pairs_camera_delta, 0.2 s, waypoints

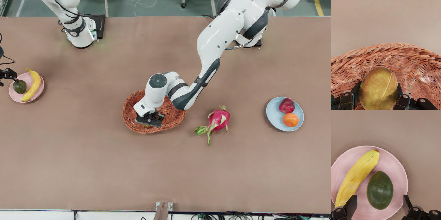R -847 -149 1076, 3 33 94, -96 27 -6, 75. L -90 64 1058, -18 50 85, -98 -19 -9, 54. Camera 1050, -2 -34 -94

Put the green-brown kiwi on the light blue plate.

R: position x=+8 y=-28 z=-48 rotation rx=-0.4 ry=-0.6 rz=+0.4 grip=-1 | L: position x=+2 y=-9 z=-19 rotation rx=+0.5 ry=+0.0 rz=-0.2 grip=-40
